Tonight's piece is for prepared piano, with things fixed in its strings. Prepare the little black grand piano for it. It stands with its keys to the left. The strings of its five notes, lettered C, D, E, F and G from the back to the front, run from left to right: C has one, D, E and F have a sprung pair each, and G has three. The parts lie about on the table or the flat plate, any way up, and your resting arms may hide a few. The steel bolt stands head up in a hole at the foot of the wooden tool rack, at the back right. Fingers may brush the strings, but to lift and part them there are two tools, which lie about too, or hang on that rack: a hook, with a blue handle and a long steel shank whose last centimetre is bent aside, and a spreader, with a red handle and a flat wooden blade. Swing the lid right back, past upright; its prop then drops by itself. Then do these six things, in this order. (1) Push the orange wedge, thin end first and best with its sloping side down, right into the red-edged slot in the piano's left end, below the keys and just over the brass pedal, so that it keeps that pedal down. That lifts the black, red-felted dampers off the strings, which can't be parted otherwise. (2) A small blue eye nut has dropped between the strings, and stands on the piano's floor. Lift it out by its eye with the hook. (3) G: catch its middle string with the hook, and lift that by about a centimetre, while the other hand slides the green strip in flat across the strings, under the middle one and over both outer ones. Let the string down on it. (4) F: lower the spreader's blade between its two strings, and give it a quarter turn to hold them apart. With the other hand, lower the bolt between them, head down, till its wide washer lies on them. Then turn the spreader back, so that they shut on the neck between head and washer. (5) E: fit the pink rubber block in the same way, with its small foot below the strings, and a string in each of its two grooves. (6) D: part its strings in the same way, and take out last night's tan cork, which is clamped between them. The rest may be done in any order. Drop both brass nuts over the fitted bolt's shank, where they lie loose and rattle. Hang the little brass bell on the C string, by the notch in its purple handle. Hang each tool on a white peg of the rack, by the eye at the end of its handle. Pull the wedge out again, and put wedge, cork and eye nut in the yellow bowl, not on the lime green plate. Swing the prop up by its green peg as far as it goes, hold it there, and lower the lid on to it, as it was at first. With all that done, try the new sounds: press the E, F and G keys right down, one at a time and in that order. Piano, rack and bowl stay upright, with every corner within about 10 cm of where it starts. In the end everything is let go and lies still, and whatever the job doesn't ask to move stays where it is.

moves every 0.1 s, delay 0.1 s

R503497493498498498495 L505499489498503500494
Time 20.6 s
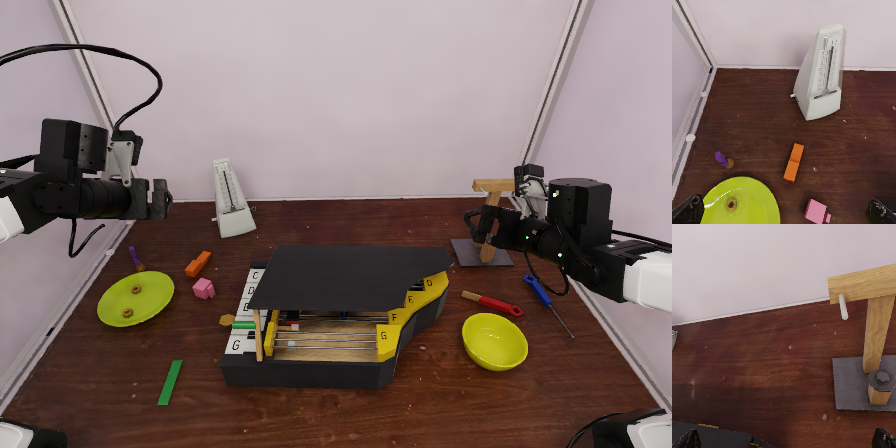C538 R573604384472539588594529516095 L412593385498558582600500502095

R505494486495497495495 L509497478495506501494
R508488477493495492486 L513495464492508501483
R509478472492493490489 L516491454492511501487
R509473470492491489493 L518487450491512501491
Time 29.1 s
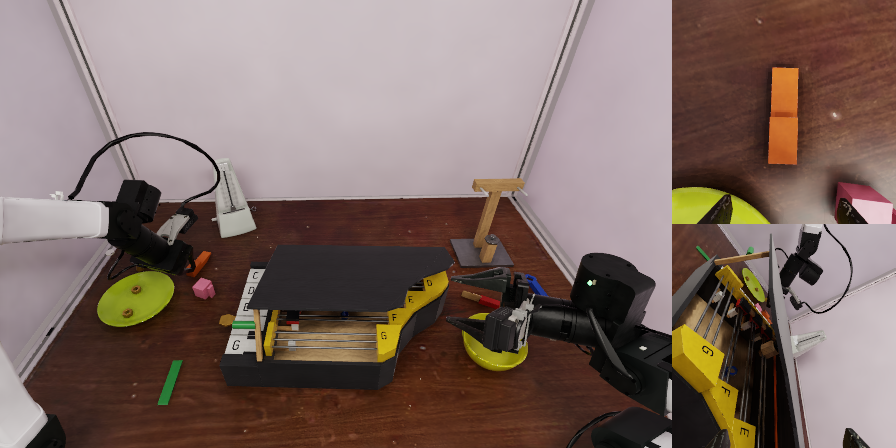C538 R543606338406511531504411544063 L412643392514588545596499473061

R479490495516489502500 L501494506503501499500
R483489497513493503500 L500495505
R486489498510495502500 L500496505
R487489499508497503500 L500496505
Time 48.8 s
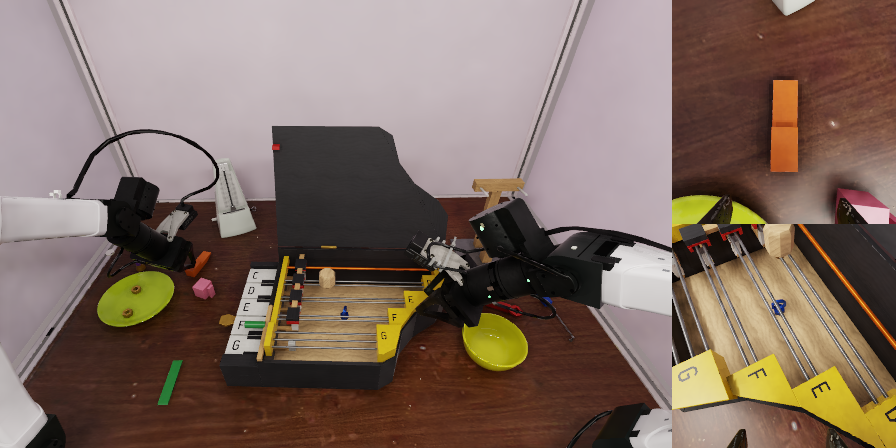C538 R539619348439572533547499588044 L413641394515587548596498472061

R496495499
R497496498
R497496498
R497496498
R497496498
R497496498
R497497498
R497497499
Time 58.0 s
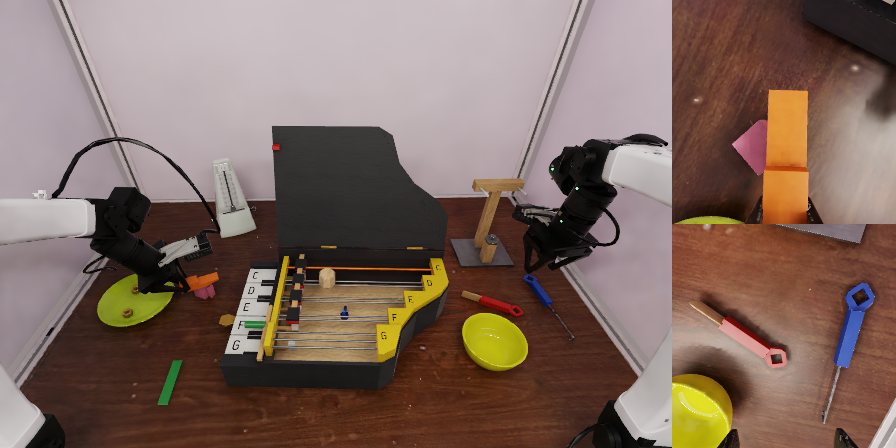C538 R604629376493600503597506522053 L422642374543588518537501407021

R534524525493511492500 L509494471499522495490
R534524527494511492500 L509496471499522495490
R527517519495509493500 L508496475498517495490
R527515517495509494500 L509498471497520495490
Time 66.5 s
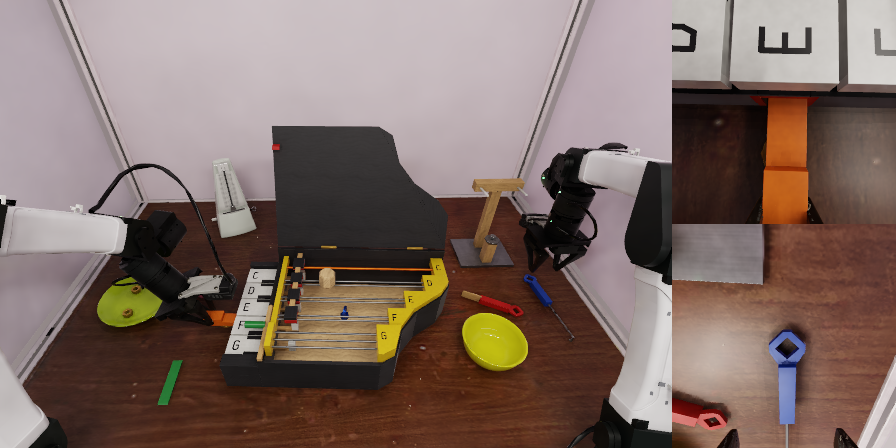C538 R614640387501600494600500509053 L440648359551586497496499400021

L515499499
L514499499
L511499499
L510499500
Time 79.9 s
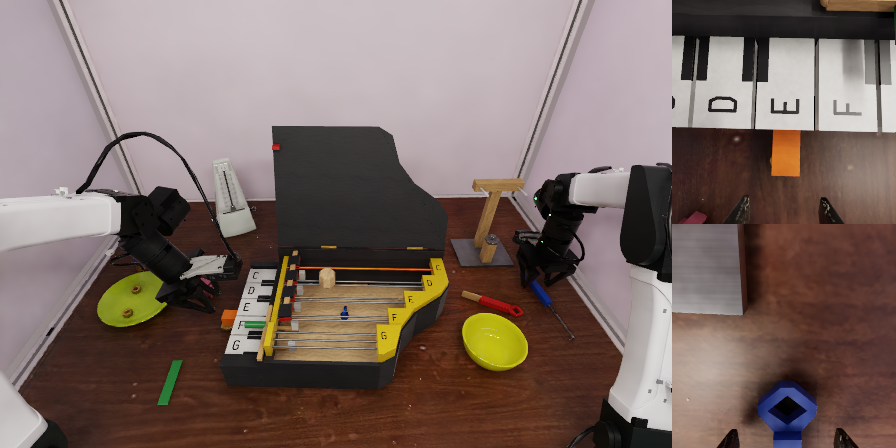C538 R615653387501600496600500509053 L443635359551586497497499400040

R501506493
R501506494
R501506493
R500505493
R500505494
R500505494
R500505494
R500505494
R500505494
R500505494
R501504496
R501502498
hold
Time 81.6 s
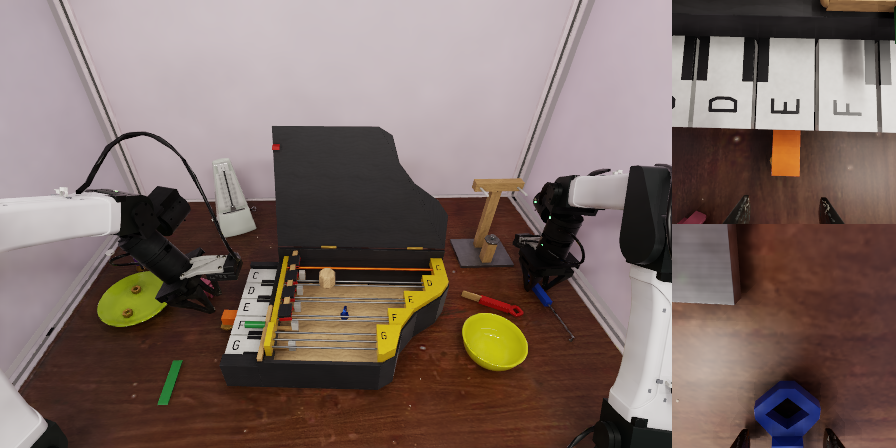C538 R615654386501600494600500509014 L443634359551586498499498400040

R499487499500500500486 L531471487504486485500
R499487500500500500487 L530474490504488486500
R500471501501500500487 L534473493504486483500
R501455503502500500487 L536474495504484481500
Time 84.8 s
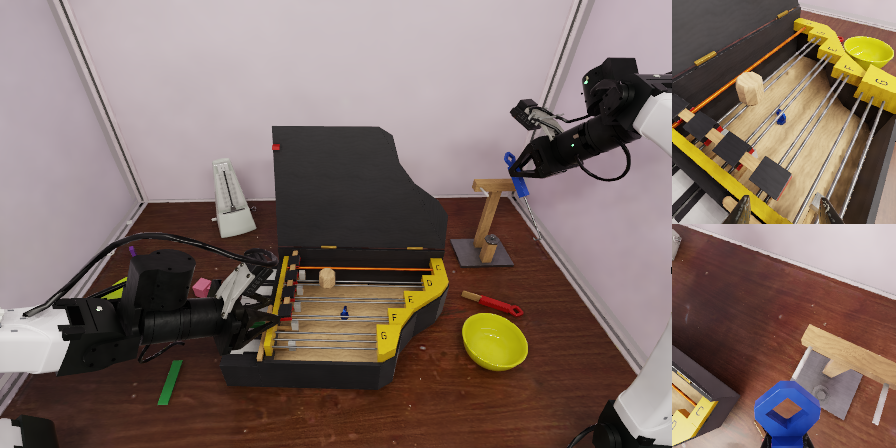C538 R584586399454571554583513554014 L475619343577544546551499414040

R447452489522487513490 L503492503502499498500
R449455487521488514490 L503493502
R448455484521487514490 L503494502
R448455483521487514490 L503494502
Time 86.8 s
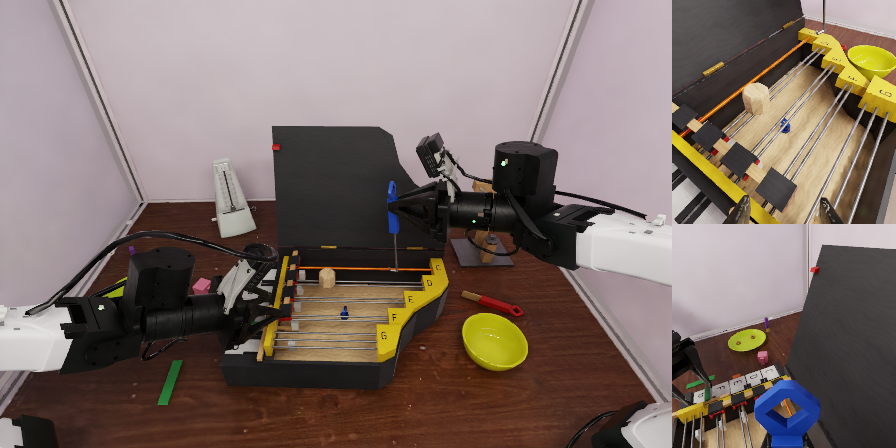C538 R521584366408515536537506593014 L476618344577542547552500415040

R473490490511497512490
R480489493510499511490
R485486494510499511490
R486488493509499510490
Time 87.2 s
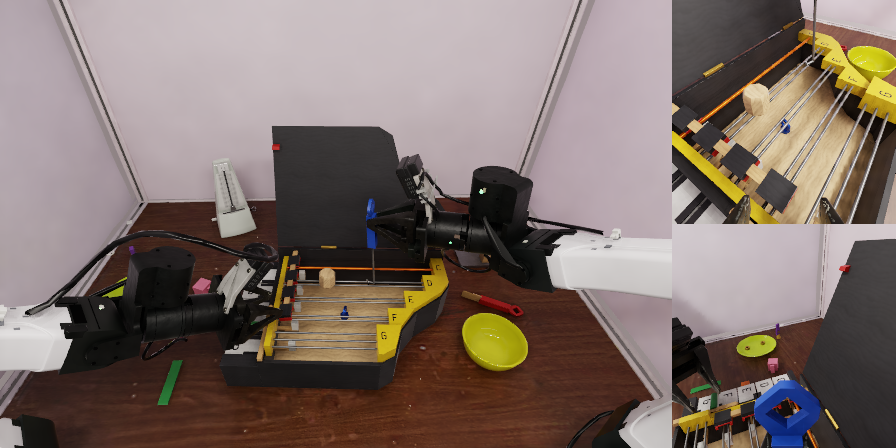C538 R514589364406509534534503594014 L476618345577542547552500415040

R487490493508499509490
R489488493507499508490
R491485494507499508490
R493485495506500508490
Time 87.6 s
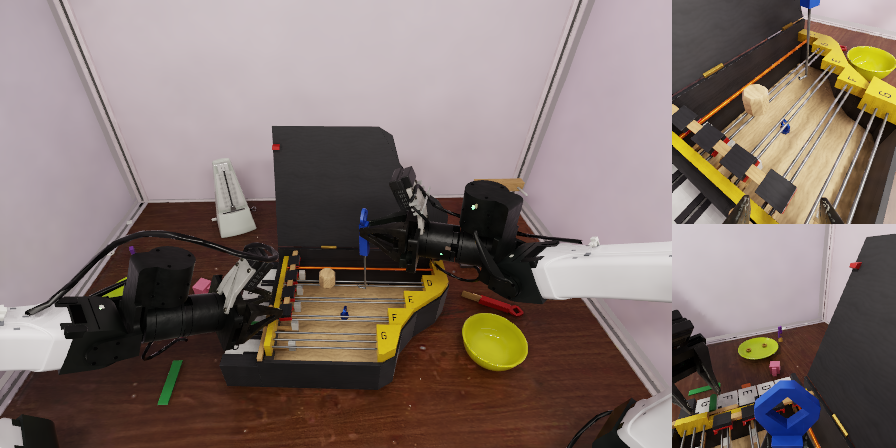C538 R512592363406506532533501595014 L476618344577542547552500415040

R494488495505500507490
R495491495504500506490
R495490496504500506490
R496487496504500506490
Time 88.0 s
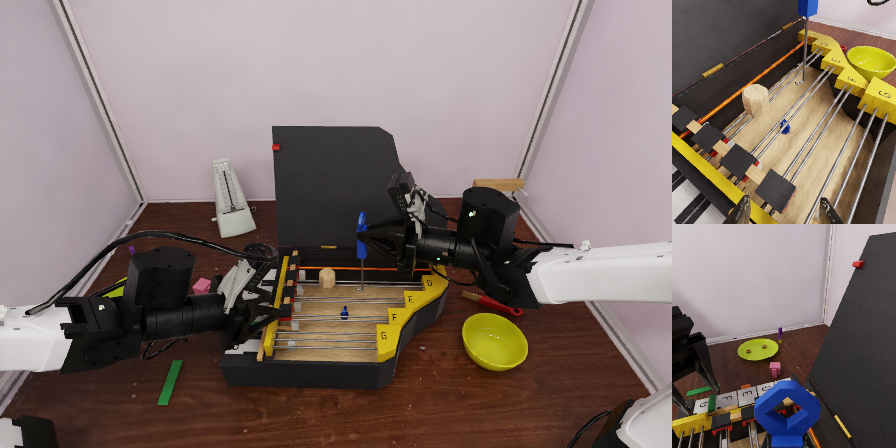C538 R511595363406506533533501594014 L476618344577542547552500415040

R496485496505500506490
R496483495504499506490
R496482495504499506490
R496483496504499506490
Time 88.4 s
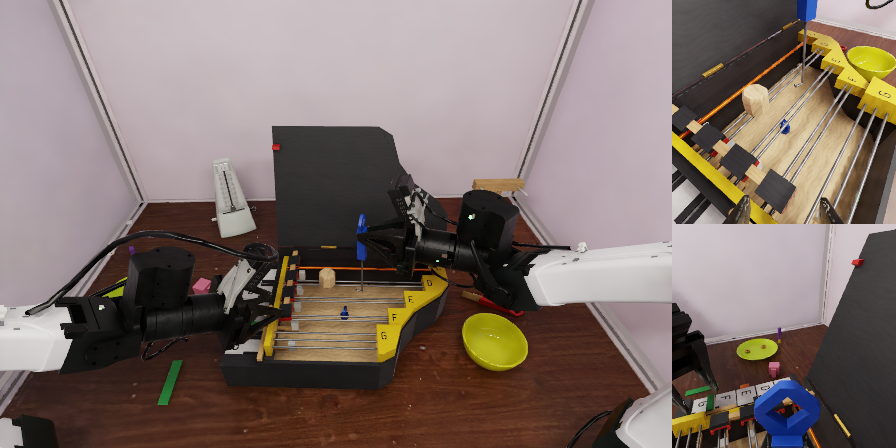C538 R511595363406505533533501594014 L476618344577542547552500415040

R496483496504499505490
R496484495504499505490
R496484495503499505490
R496484495504499505490
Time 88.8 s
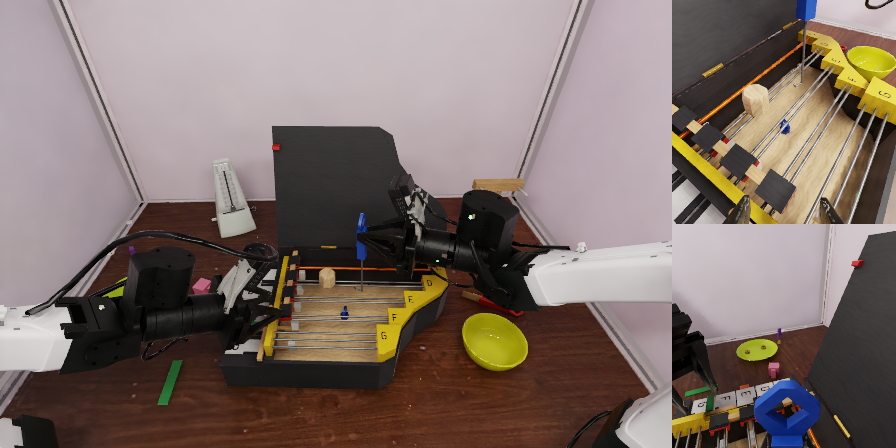C538 R511595363406505533533501594014 L476618344577542547552500415040

R496484495504499505490
R496484495504499505490
R496484495504499505490
R496484495504499505490
R496485496503499505490
R498488497502500504490
R499491499501501503490
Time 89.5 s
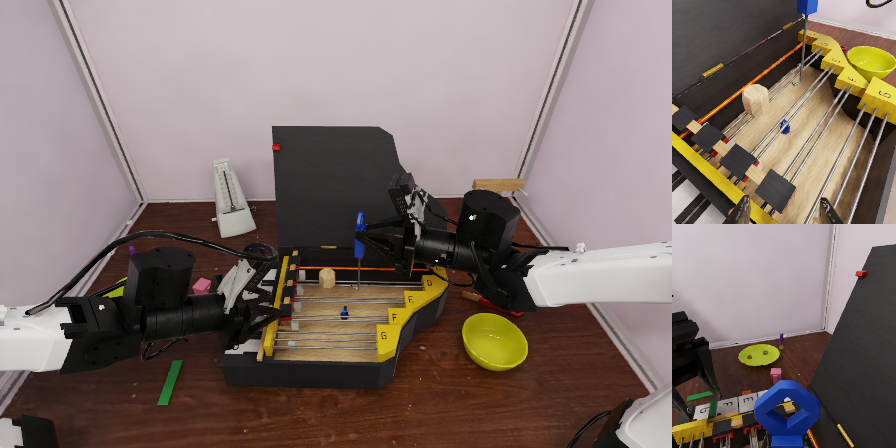C538 R510592362405501532532499595014 L476618344577542547552500415040

R500494500
R500495500
R501496500
R501496500
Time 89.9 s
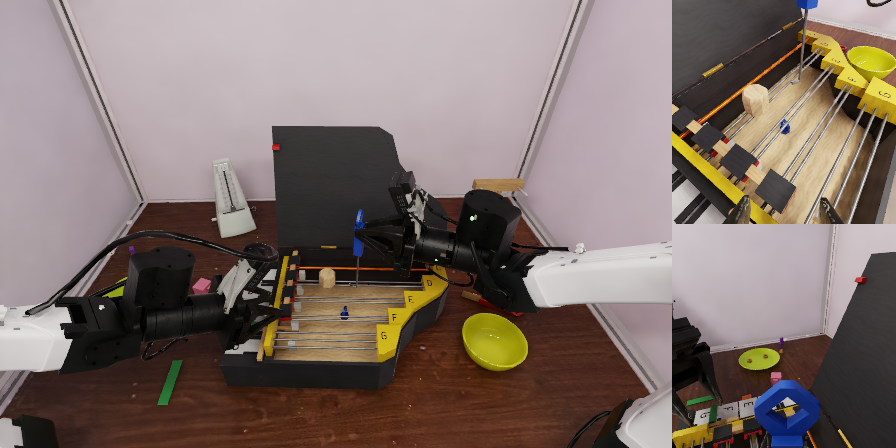C538 R510592362405500532532500595014 L476618344577542547552500415040

R501496500
R501496500
R501496500
R501496500
R501496500
R500496500
R500497499
R500497499
R501502500501498500490
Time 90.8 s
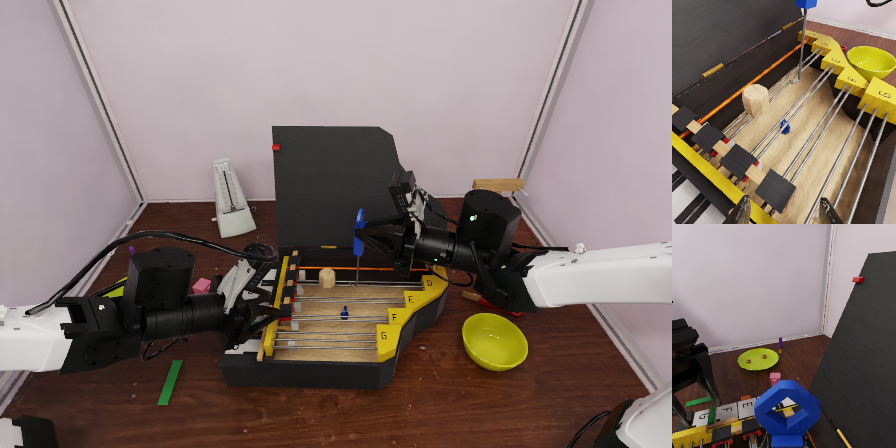C538 R510592362406500533533500594014 L476618344577542547552500415040

R502507501502496500490
R502518501502495499490
R502530502501495499490
R502540502500496498490
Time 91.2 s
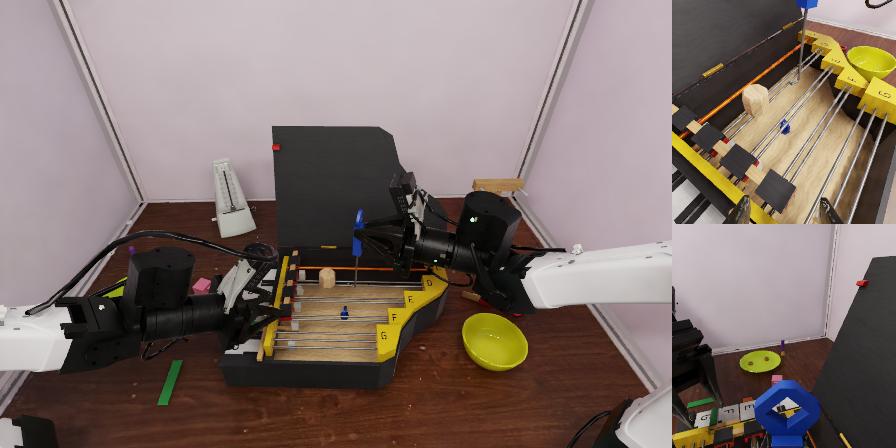C538 R510594361405499530530499595014 L476618344577542547552500415040

R502538502501497499490
R502524501503498500490
R502515501504498501490
R503511502504499502490
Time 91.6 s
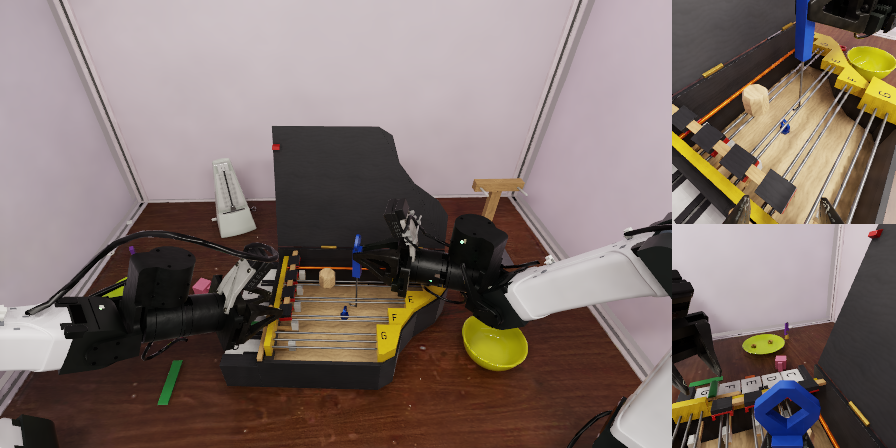C538 R510605361404502529529501596014 L476618344577542547552500415040

R503512502503499501490
R503516502
R502514502
R502509502
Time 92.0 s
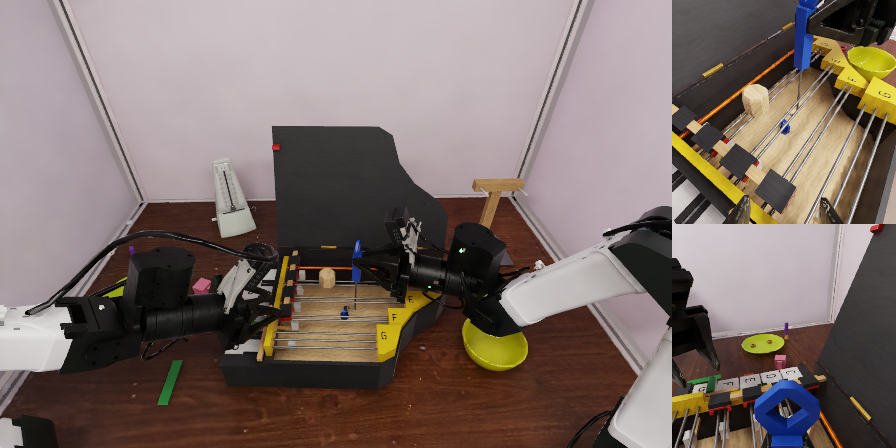C538 R510608361404500529529500596014 L476618344577542547552500415040

R502510502
R503511502
R503514502
R503514501
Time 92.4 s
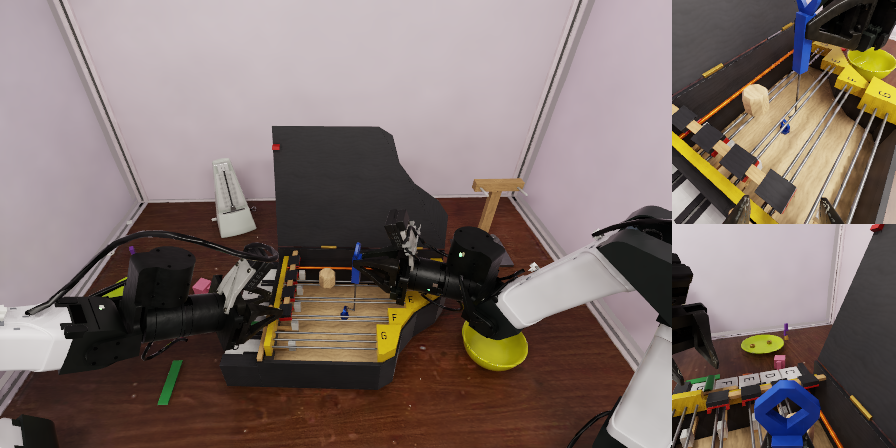C538 R510610361404499529529500596014 L476618344577542547552500415040

R503510502
R503506502
R502504502
R502505502
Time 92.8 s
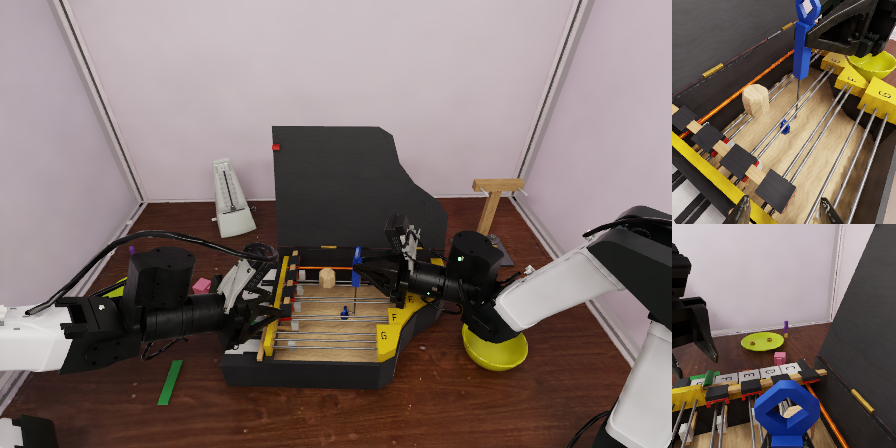C538 R510611361404499529529499596014 L476618344577542547552500415040

R502506502
R502506502
R502506502
R502507502
R502507502
R502506502
R502507502
R502507502
R502507502
R502507502
R502507502
R502506502
R502504502
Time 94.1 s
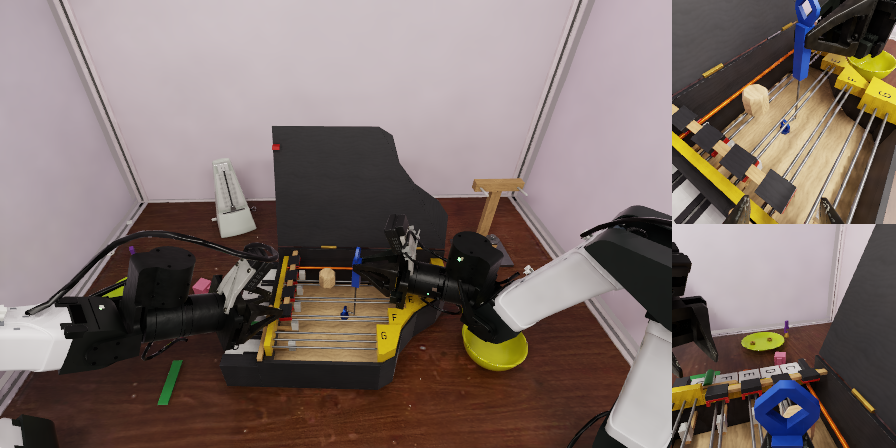C538 R510612362404500529529500596014 L476618344578542547552500415040

hold
hold
hold
hold
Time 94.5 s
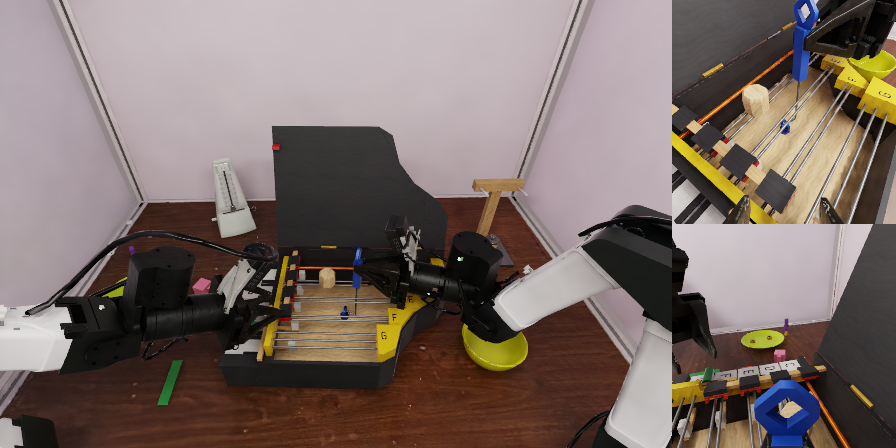C538 R510612362404500528528500596014 L476618344578542547552500415040

hold
hold
hold
hold
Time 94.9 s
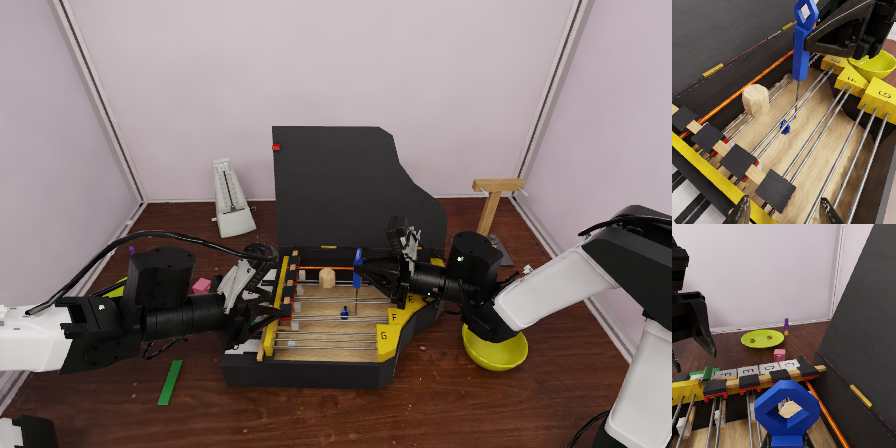C538 R510613362404500528528499596014 L476618344578542547552500415040

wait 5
R499501500
R499502500500499500490
R499502500
hold
hold
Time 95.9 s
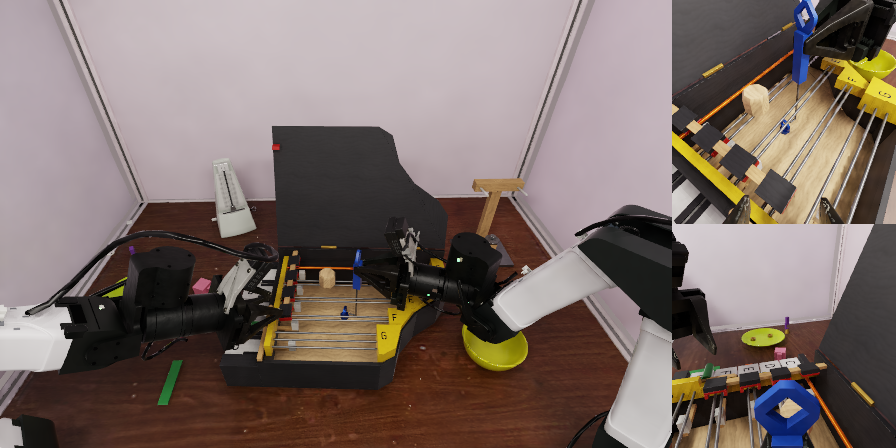C538 R510614362404501528528499596014 L476618344578542547552500415040

R499497500
R499498501
R500498501
R500498501
R500498501
R499498501
R499498501
R499498501
R499498501
R499498501
R499498501
R499498501
R499498501
R499498501
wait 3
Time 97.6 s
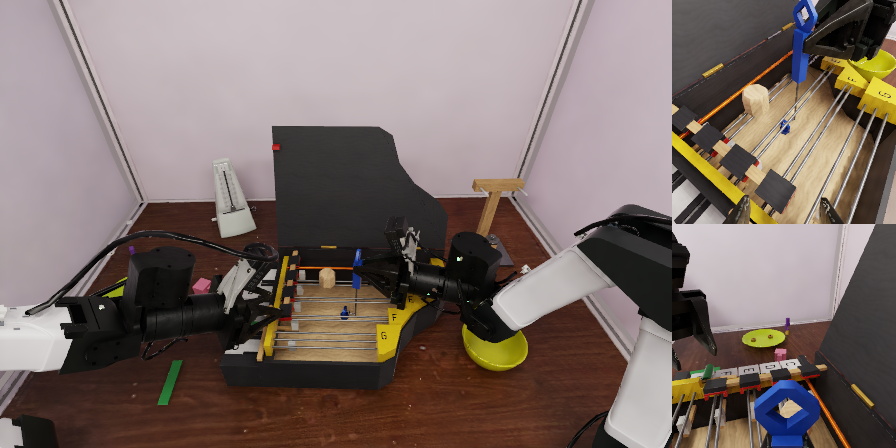C538 R510613362404500527527499596014 L476618344578542547552500415040

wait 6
R498501499
R496501499
R493501500
R492501502
R493502501
R491503500
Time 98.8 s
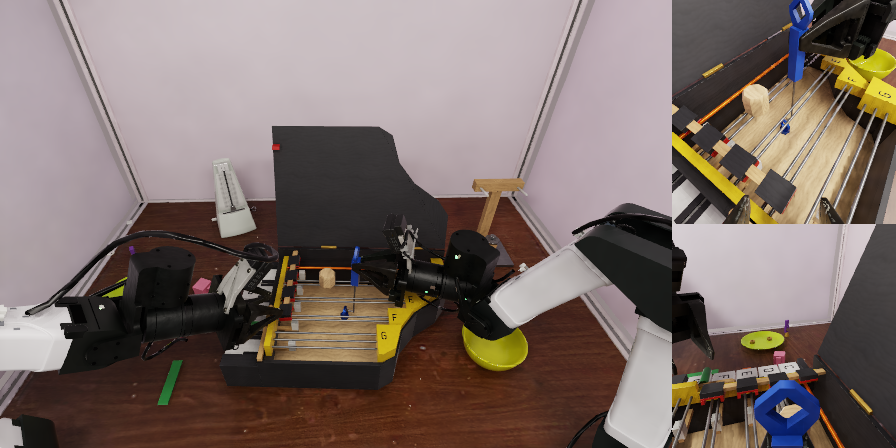C538 R509612363404499527527498596014 L476618344578542547552500415040

R490503500
R490503500
R492503500
R494504499
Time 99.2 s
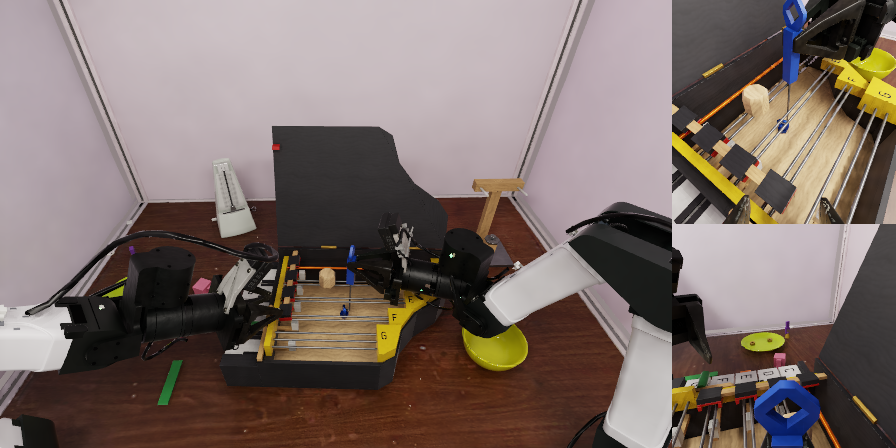C538 R507612364404499527527498596014 L476618344578542547552500415040

R495504499
R495503498
R496503498
R496503498
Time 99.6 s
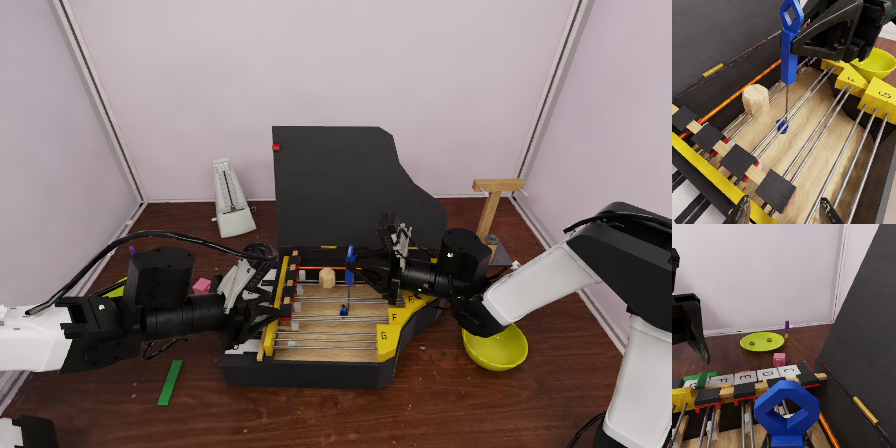C538 R507612364404499527527498596014 L476618344578542547552500415040

R496503498
R496503498
R496503498
R497503498
R497503498
R499502499
hold
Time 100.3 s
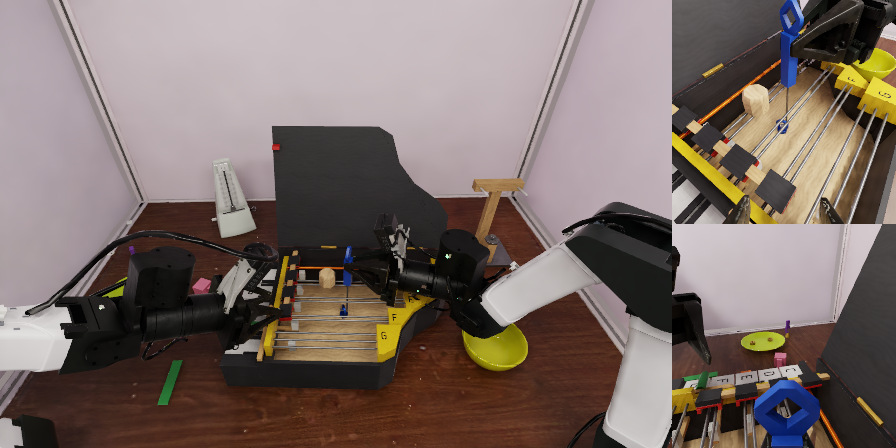C538 R506613363404500527527499596014 L476618344578542547552500415040

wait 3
R499499499
R499497499
R499491499
R500484500
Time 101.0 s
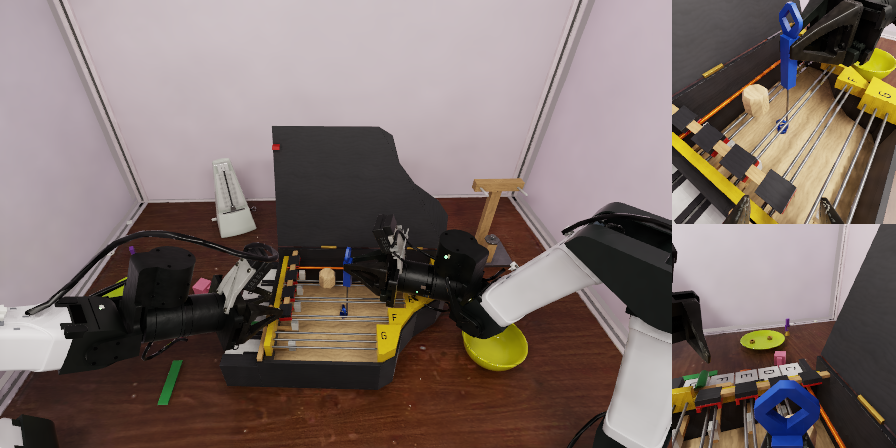C538 R506614363404502528528500596014 L476618344578542547552500415040

R501473500
R502462499
R503452498
R503450498
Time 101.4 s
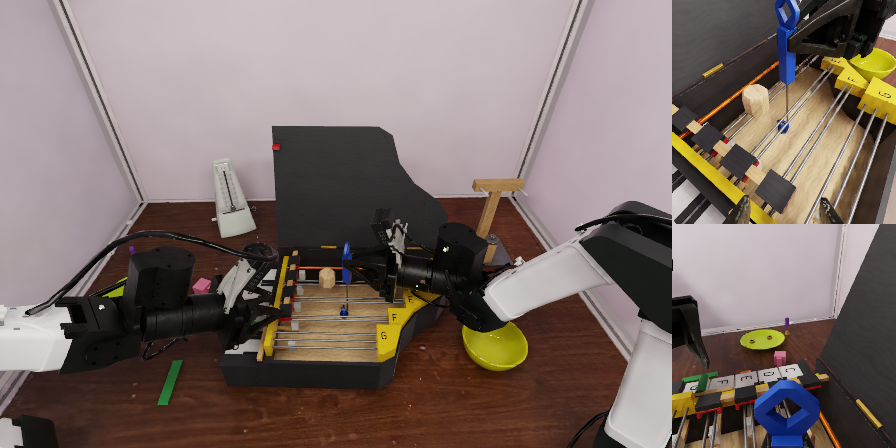C538 R505608364404502528528500596014 L476618344578542547552500415040

R503453498
R503458498
R504460498
R504460498
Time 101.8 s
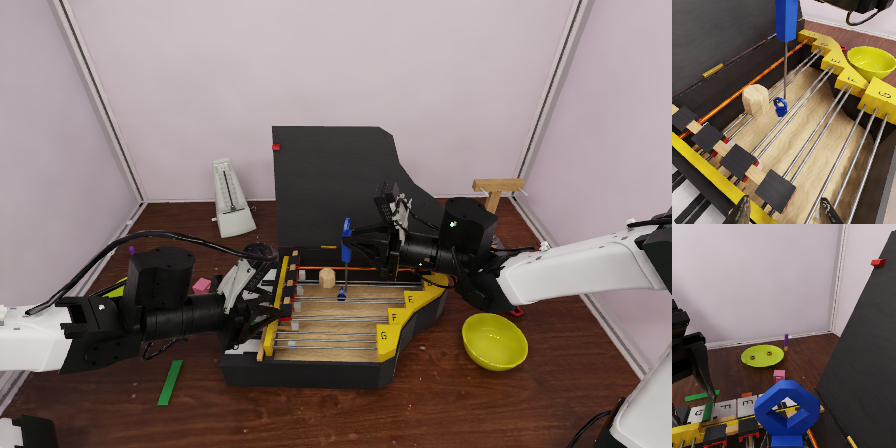C538 R505596364404501528528499596014 L476618344578542547552500415040

R504463498
R504468498
R505479498
R505487497
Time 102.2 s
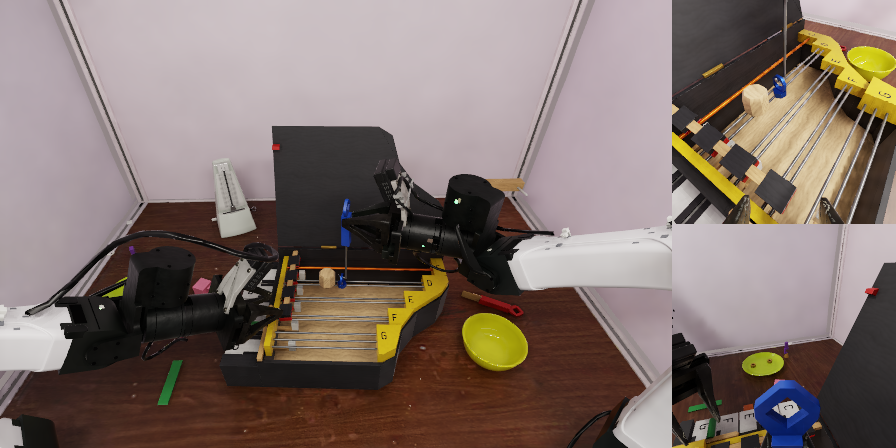C538 R505588364404501528528500596014 L476618344578542547552500415040

R505489497
R505487497
R505485497503500502490
R505484497503500502490
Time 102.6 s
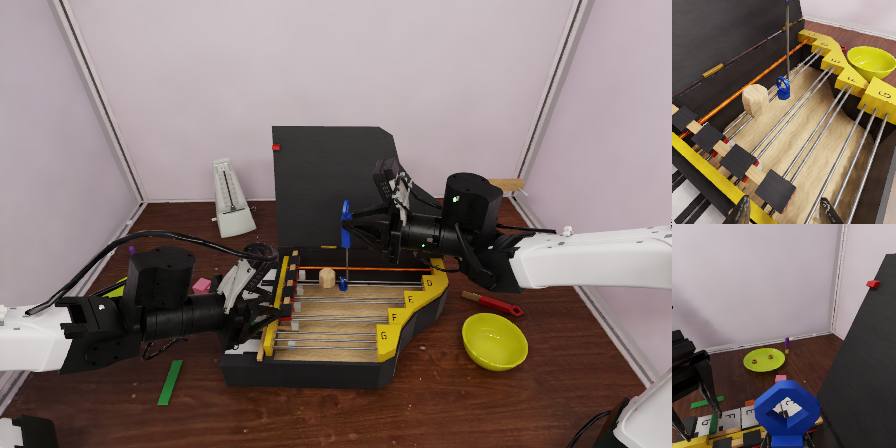C538 R505589364404504528528501596014 L476618344578542547552500415040

R505484497503500503490
R505483497504500503490
R505482497504500503490
R505482497504500503490
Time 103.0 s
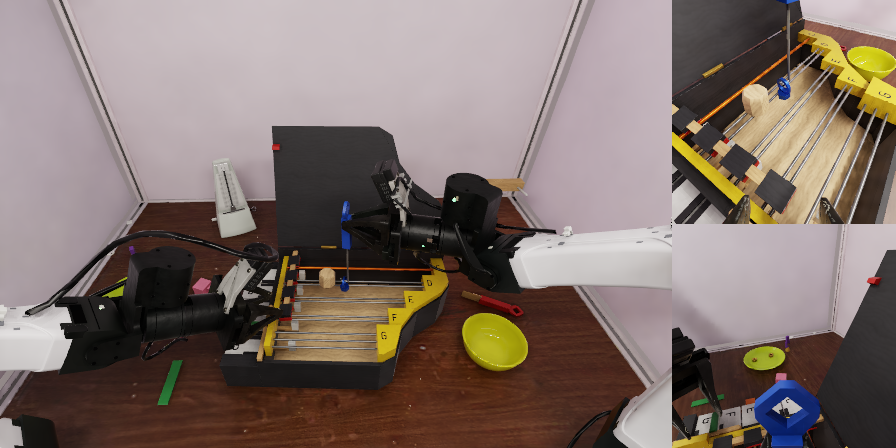C538 R505590364404504528528501596014 L476618344578542547552500415040

R505482497504500503490
R505482497504500503490
R505482497504500503490
R505483498504500503490
R503488499502500502490
R502495501
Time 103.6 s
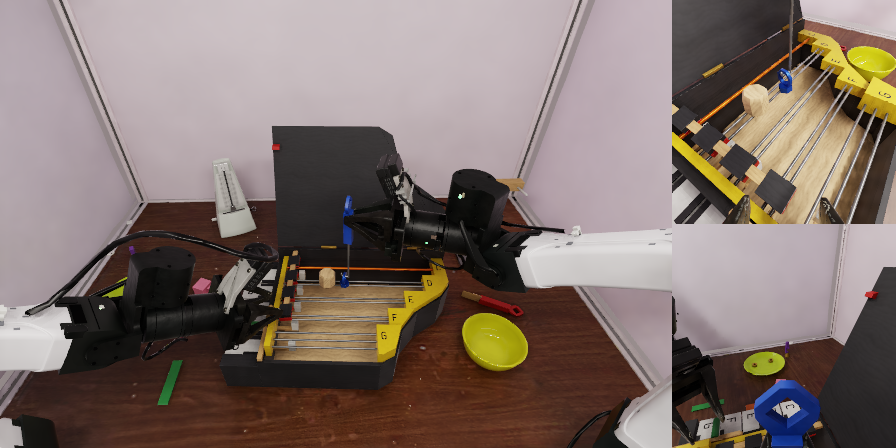C538 R506585363404501528528499596014 L476618344578542547552500415040

hold
R501501502
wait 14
R510499499 L496500498497498501500
R521498497499502498490 L491500497495495503500
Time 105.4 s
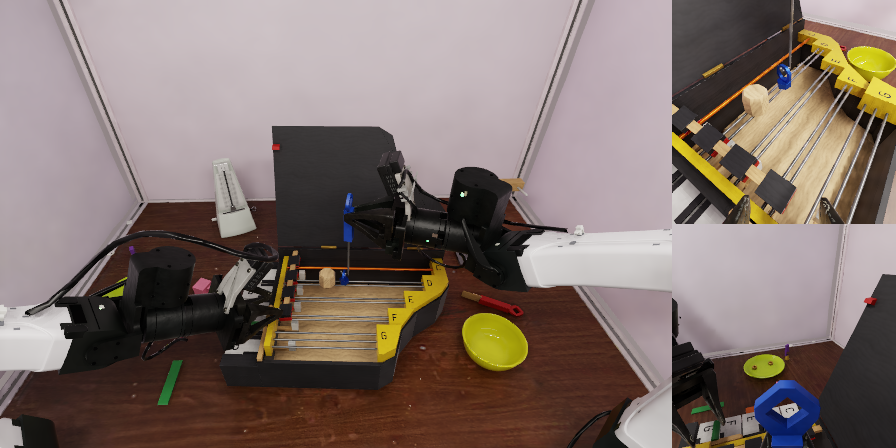C538 R506585363404501528528499596014 L476618344578542547552500415040

R534496494499503497490 L485500495491492505500
R545495488498504496490 L481499493489490506500
R547500484497503495490 L479500493487489507500
R546508483496503493490 L476506492485488509506
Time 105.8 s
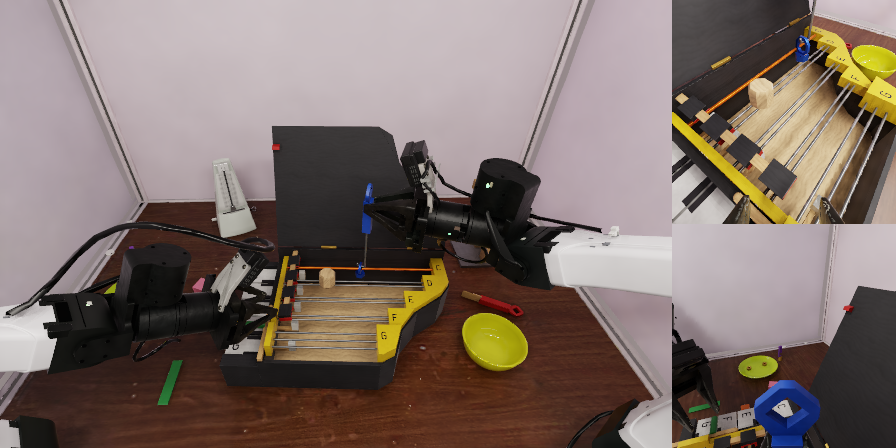C538 R517578362405499532532497595014 L473615343574546549558495418040

R544517484494503492490 L474511491484487510506
R543523485493503491490 L473512491484487511500
R544526485492502491490 L472512490484487511500
R544527484492502491490 L472511490484487511500
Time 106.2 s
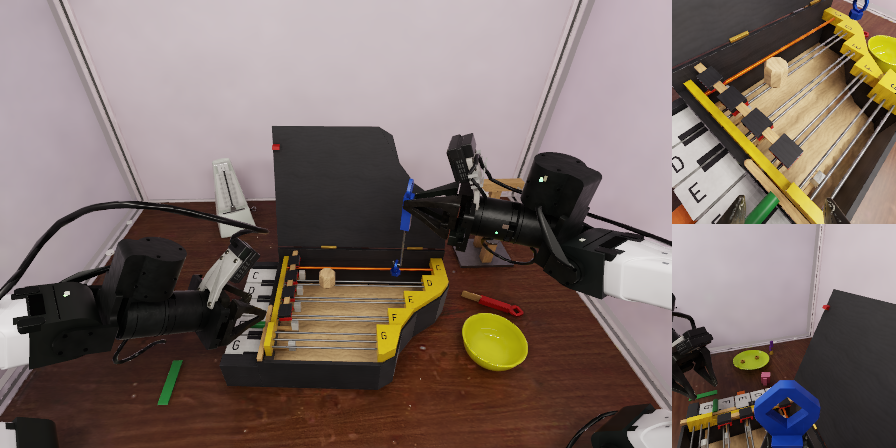C538 R534576359408503538538496592014 L467615340564558550567489427045

R542529484492501491490 L472511490484487511500
R541532482492501491490 L471512490484487511505
R541535482492501492490 L470513490484486511505
R540537483491500492490 L469512490485486511500
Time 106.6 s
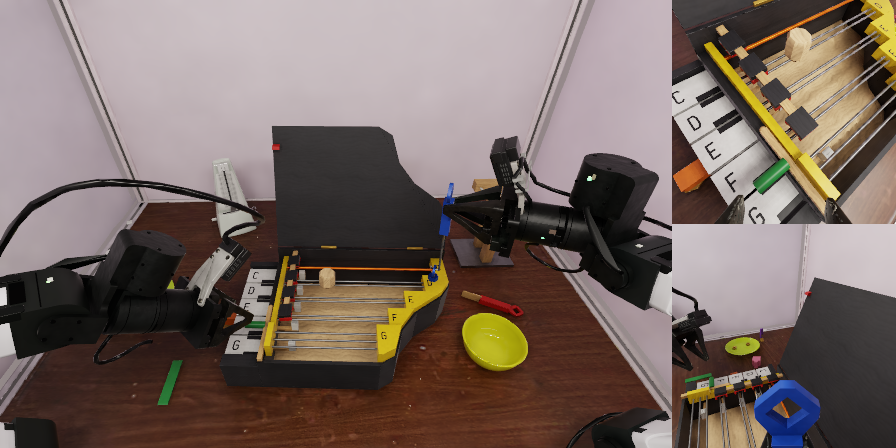C538 R546578357410508543542494590014 L462616339556567548575485435050

R539539482491500493490 L469512490485486511500
R538539482491499493490 L469512490485486510500
R536540480490499494490 L469512490485487510500
R534543480490498495490 L466514488483486511505
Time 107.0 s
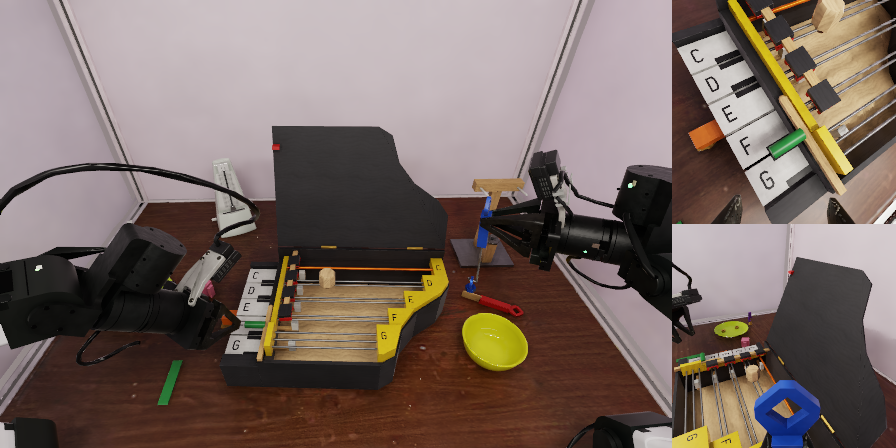C538 R561582355414514548548493588014 L457618336547576545582482445050

R531547479490497496490 L464516487482484512505
R520542481491496498490 L468514490484486511500
R508539483492494500490 L466518488483486512500
R497536485492493502490 L464520487481485513500
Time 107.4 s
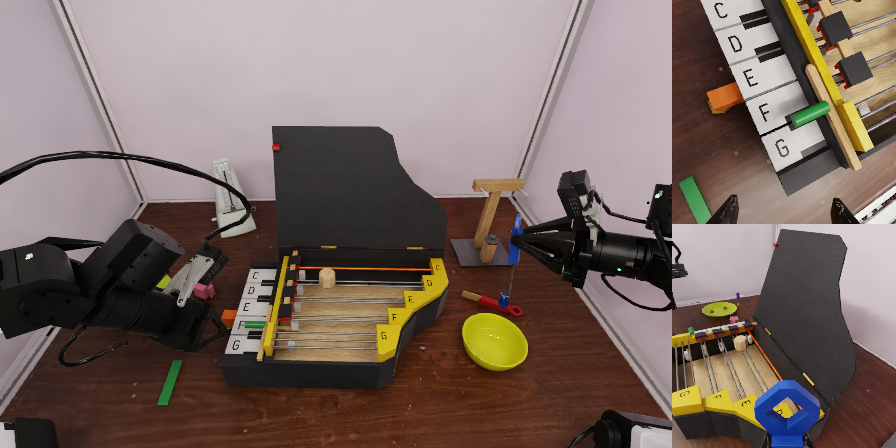C538 R571590352416520551550492586014 L449620333535585538589482458054

R494530488493494502490 L460522485479483514500
R495523491493495503490 L459523482478482515500
R496517493494496503490 L459525480477482514500
R496515493494497503490 L459525478476482514500
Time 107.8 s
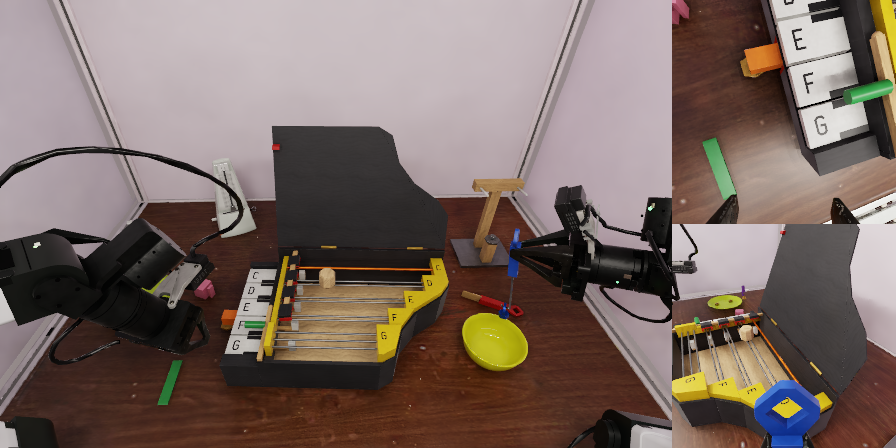C538 R570593351415521549548493587014 L440625331521594528596486476054

R496515493493497503490 L459524478476482514500
R496515493494497503490 L460524476476482514500
R497514494494497503490 L469518479480487511500
R497514494494497503490 L474519480483489509500
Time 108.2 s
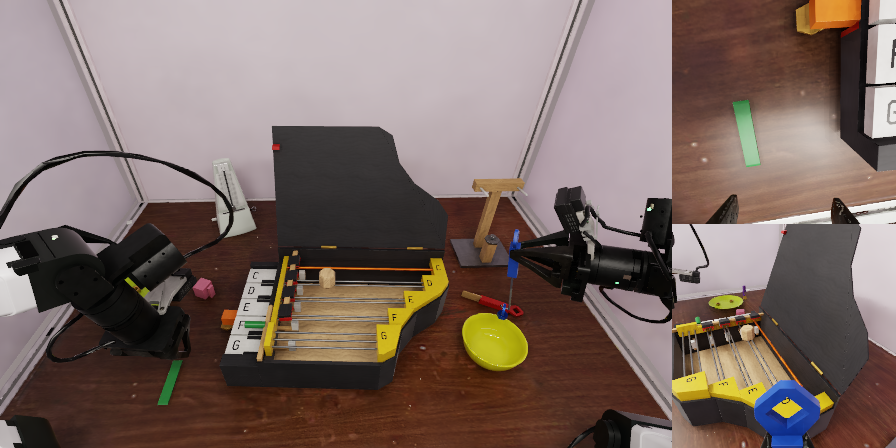C538 R570594351415521549548493587014 L432630328509598515599492492054

R497513494494497503490 L477520481485491508500
R496513494494497503490 L478522481485492507500
R496513494494497503490 L477523480485493508500
R496514494494497503490 L479521480486494507500
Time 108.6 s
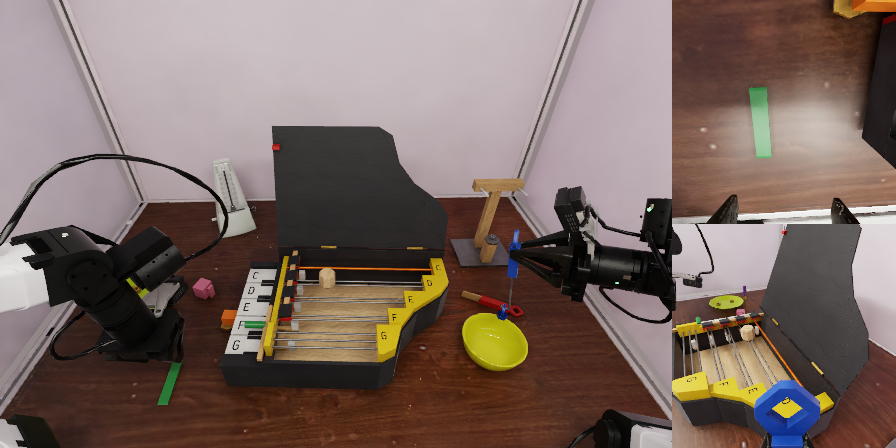C538 R570594351415521549548493587014 L430633327506599509600494499054

R497513494494497502490 L483519481489496506500
R497514494494497502490 L485519482490497505500
R497513494494497503490 L487519484491497505500
R497513494494497503490 L489518487492497504500
